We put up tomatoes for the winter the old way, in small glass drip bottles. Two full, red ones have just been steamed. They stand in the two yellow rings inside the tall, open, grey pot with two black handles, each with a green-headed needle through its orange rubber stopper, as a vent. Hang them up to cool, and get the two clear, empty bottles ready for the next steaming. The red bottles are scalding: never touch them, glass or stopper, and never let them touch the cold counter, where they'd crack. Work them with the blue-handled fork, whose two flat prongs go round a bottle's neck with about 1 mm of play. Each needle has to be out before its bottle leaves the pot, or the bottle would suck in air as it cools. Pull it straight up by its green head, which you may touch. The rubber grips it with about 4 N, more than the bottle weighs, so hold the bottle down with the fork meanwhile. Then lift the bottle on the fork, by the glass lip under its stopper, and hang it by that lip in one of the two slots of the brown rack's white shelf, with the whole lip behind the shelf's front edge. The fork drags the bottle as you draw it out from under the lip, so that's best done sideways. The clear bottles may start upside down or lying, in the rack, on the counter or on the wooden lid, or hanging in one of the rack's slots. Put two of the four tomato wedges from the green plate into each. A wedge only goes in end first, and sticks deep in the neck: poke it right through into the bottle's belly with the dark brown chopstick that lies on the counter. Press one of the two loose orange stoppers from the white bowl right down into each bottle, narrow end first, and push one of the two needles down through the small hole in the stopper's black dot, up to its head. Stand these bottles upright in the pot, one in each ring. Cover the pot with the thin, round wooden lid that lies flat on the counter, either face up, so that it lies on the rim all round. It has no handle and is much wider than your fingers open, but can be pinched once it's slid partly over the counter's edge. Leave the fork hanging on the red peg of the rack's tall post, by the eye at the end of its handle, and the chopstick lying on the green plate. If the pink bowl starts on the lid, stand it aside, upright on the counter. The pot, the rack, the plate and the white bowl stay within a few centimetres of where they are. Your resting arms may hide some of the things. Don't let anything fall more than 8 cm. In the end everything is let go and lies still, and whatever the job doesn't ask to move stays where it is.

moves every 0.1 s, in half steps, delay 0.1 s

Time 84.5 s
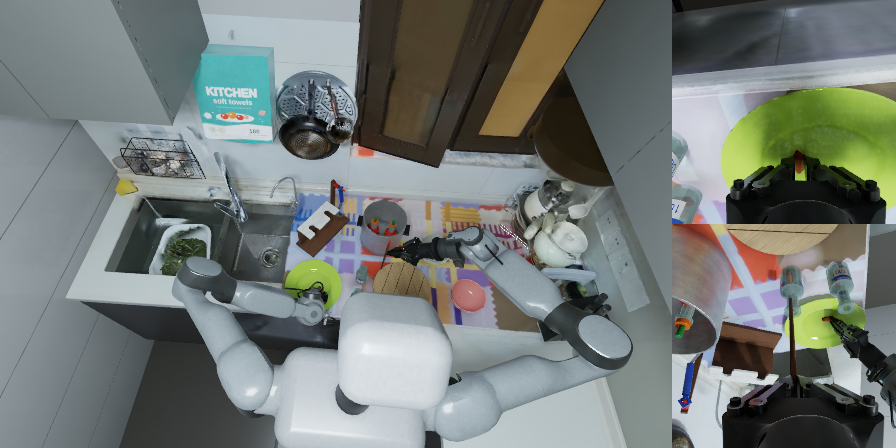C558 R550771384428564526467501406007e649699289 L490838375509586550401501515012e408731341

R516498500
R514498500
R514498500
R514498500
R512500501
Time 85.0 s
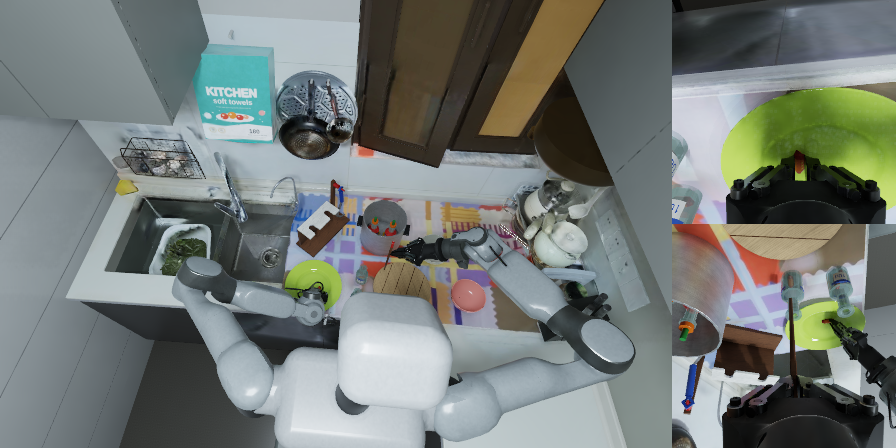C558 R552771383428564526467501406007e649700287 L490838375509586550401501515012e408731341

R508500501
R506500501
R504498502
R504500502
R504500500
R504500500
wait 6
L500480500496496498490
L502460500491494495490
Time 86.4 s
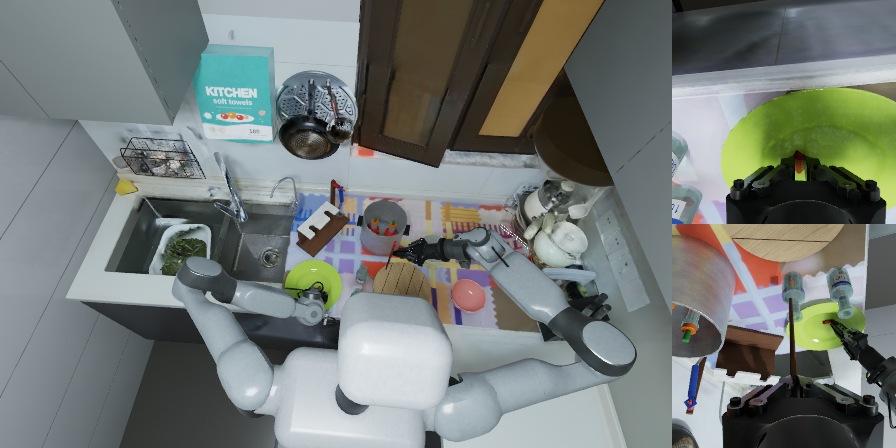C558 R553771383428564526466501406007e650700286 L490838374508587548401501514012e407730340

L514450512484488488490
L527450525480480482490
L534456532480478482490
L534460532480480482490
L536462532480480482490
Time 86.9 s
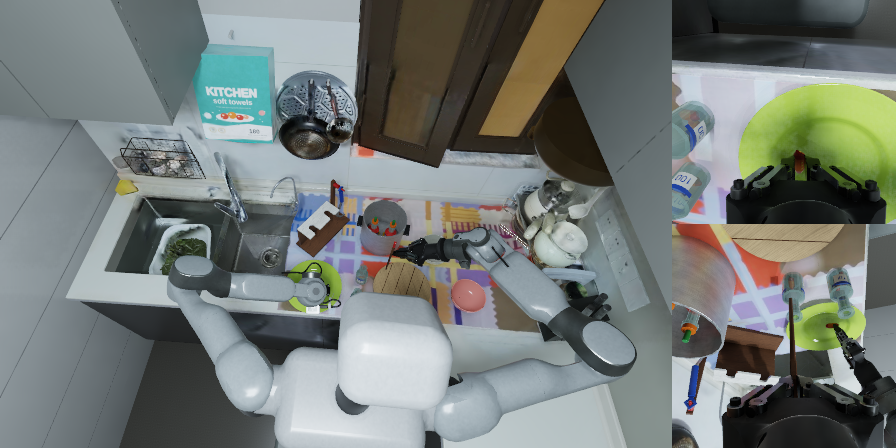C558 R553771383428564526466501406007e650700286 L495830373513595528401514497012e405727339

L534462534480478482490
L534464534478478481490
L534464534478478481490
L534464534480478482490
L534466532480478482490
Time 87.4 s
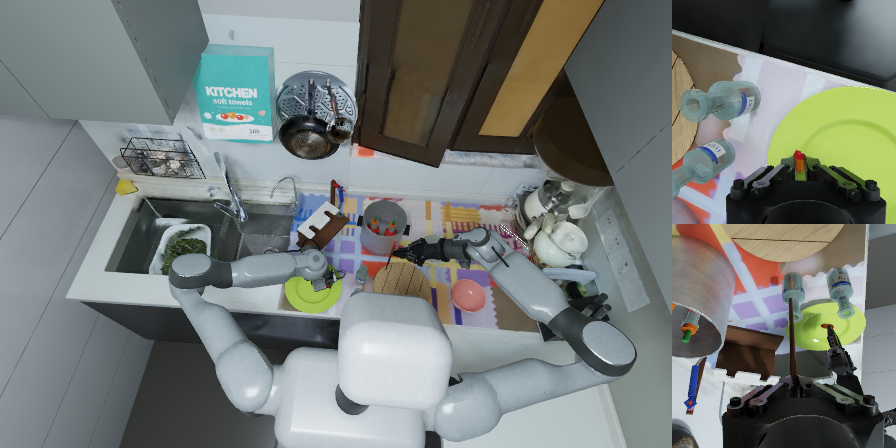C558 R553771383428564526466501406007e650700286 L503824376524597508407526473012e407726341

L532468530478478483490
L530468529476478485490
L532466528476478485490
L532468530478478483490
L530470529478478483490
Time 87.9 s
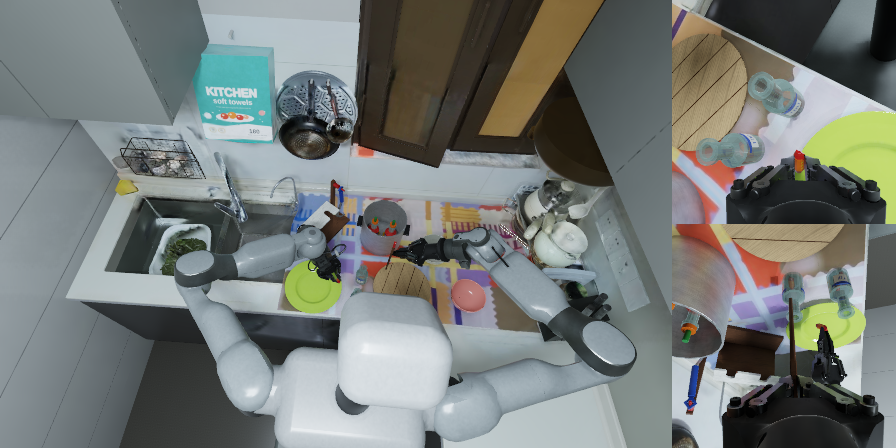C558 R553771383428564526466501406007e650700286 L512818378539592490419529449012e410728343

L527470527476478485490
L529468527476478485490
L532468528476478483490
L529470527476478483490
L529470527476478483490
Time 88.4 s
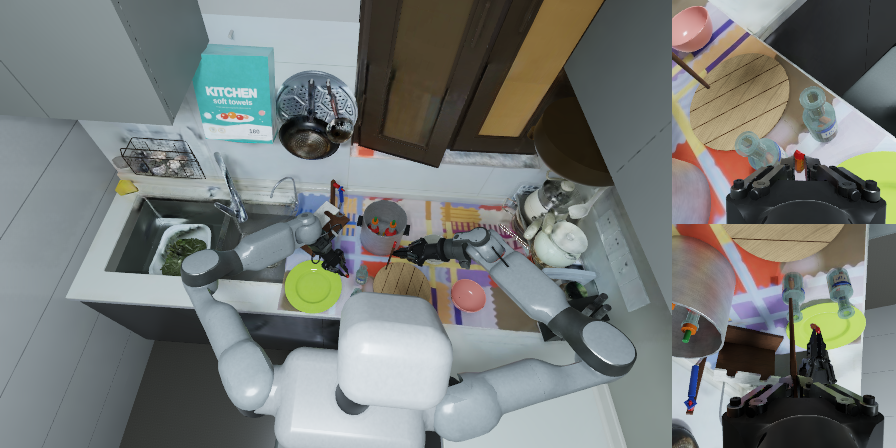C558 R553771383428564526466501406007e650700286 L520812381555580477434524428012e413732344

L529470527476478485490
L529472527476478485490
L529470525476478483490
L527470525476478485490
L527470525476478485490
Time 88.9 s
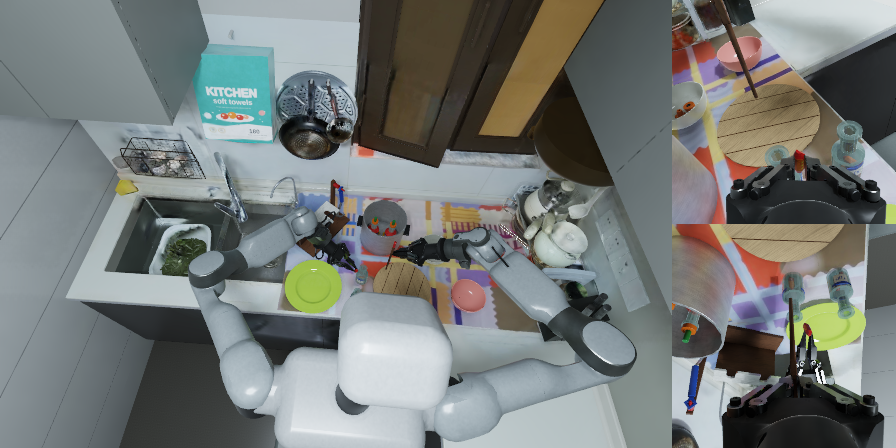C558 R553771383428564526466501406007e650700286 L528806384570564470452512413012e416737345

L531470522476478483490
L521484520480482488490
L514496516487488492490
L514496516491490491490
L508496513495492495490
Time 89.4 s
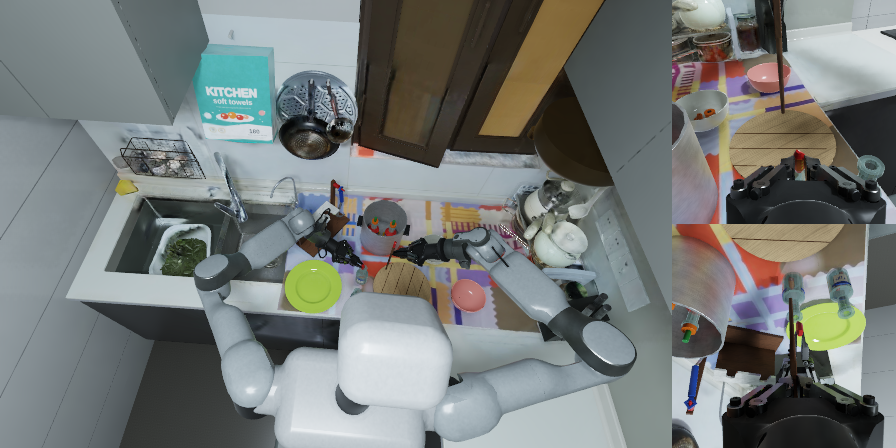C558 R553771383428564526466501406007e650700286 L534804386581551470465500406012e418742344

L503492512
L501488512
L499488510
L499490510
L499490510
L499490510
L499490510
L499490510
L501492508
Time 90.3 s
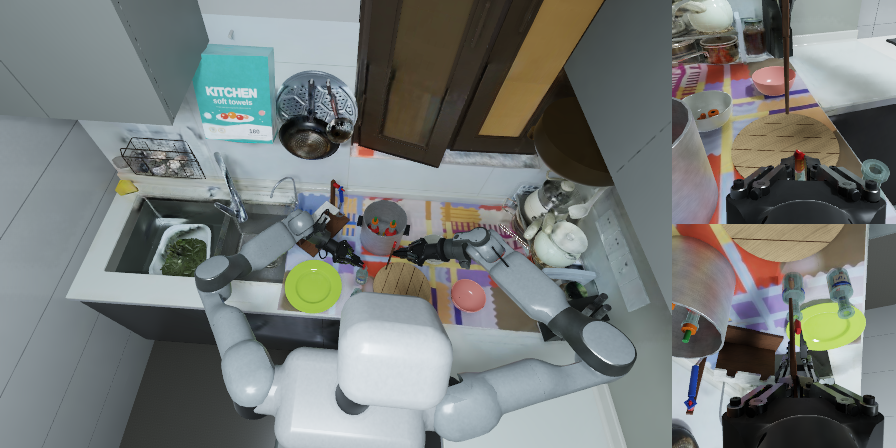C558 R553771383428564526466501406007e650700286 L534804387582550471467500406012e418743344

L501494506
L500496504
L500496502
hold
hold
hold
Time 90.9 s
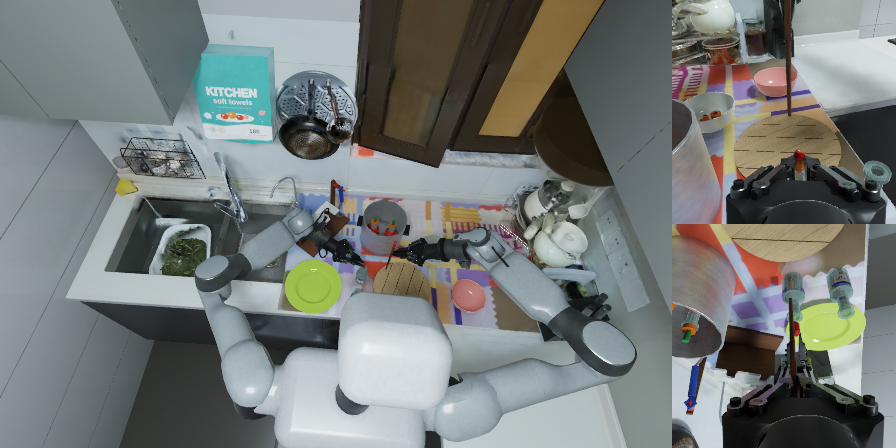C558 R553771383428564526466501406007e650700286 L534803387582550472467500406012e418743344

hold
L500506504
L502512504
L502516502
L502518498
L500518498
L502518498
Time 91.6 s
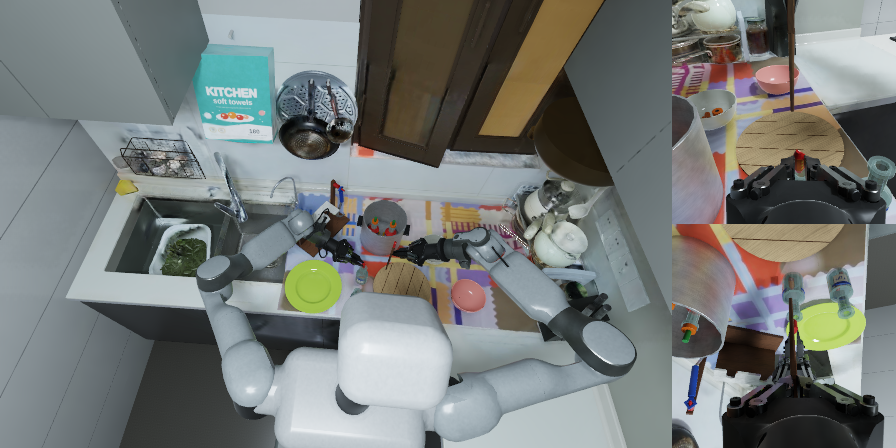C558 R553771383428564526466501406007e650700286 L534806388582550472467500405012e419744344

L502518498
L502518496
L502514498500502500514
L502508498500502500514
L500504498500500502511
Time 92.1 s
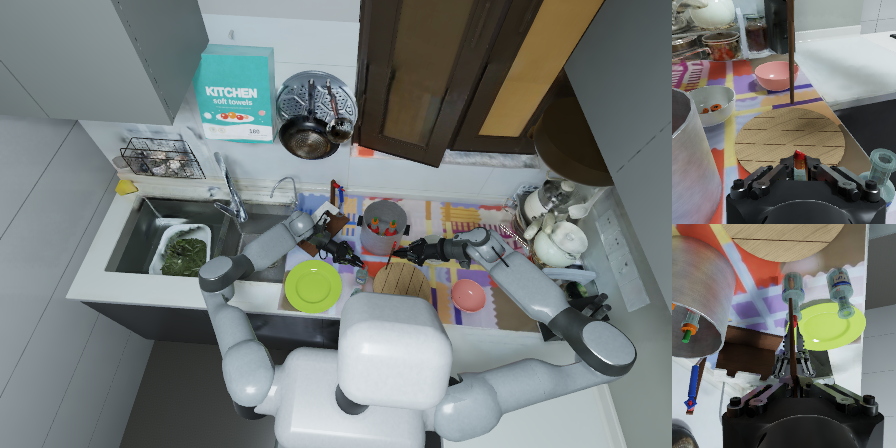C558 R553771383428564526466501406007e650700286 L535808388582550472467501406022e420745344

L500504496
hold
hold
hold
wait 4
R473500507 L486476504504498500521
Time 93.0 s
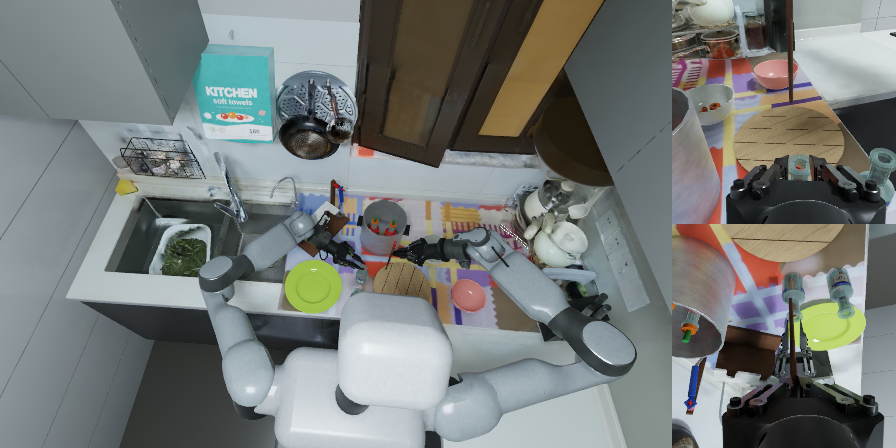C558 R553771383428564526466501406007e649699288 L534809388581551472467500406024e418744343

R445500513 L475454507508496499521
R427502509500498498494 L454456506520492502514
R425504509 L443472497532490502500
R427506509 L434484486535490504500
R429510509 L437488479533490504500
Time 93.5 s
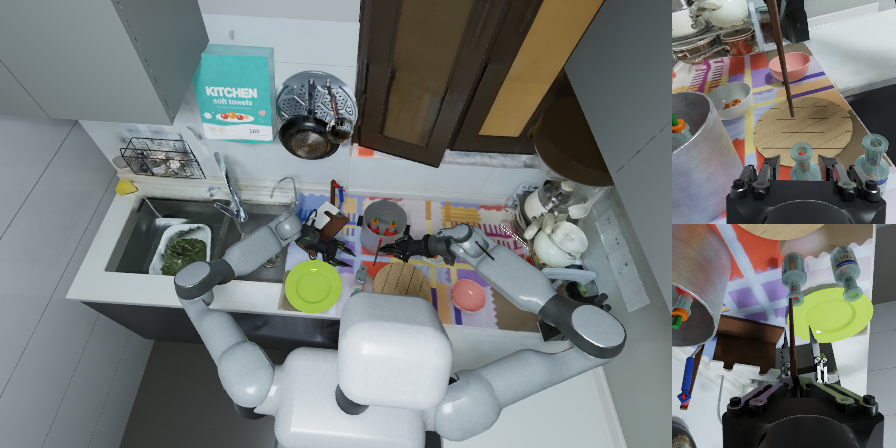C558 R539771388429564528465501406007e646696296 L521802390582557491476520405045e403738334

R454524502 L437490479533492506500
R477534495 L437492479533492508500
R493524495 L437492479533490508500
R498512496 L437494479531490510500
L437496479532490512500
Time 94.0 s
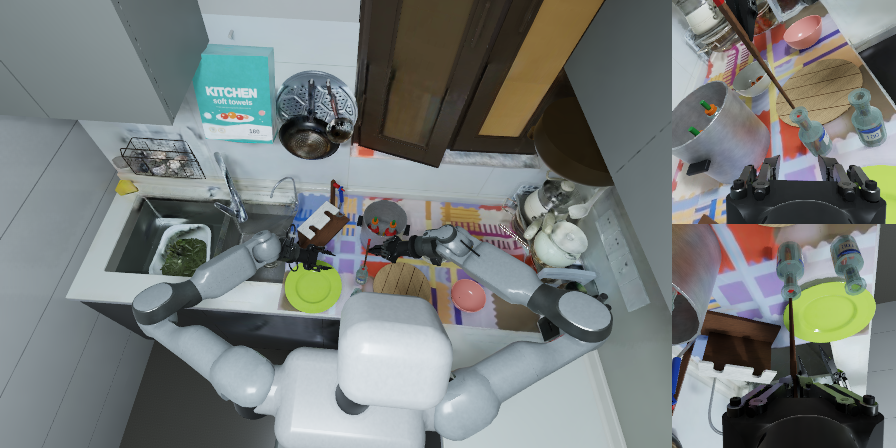C558 R534776388428565527466501406007e643695302 L502801388576562519482548414045e386731314

L437494481532490512500
L437496479530492513500
L437496479530492513500
L435496482530490515500
L435496482528490517500
